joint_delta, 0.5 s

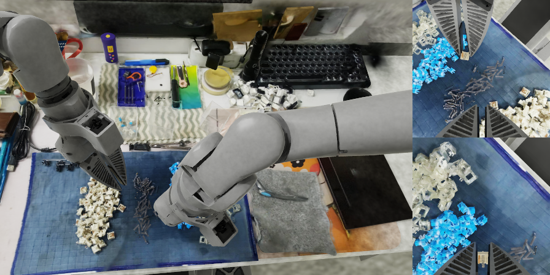R joints 10 -35 -115 -116 -42 35 51, 405 -9 43, 17 14 -97, -62 78 1, 13. L joints -17 33 132 -74 -39 -21 -66, 464 97 86, -29 -30 -91, -73 68 0, 8. Camera 179 27 764, 48 -16 -86, -12 -99 12

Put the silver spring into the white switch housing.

R504557555656649423596496 L460560552558454440456499
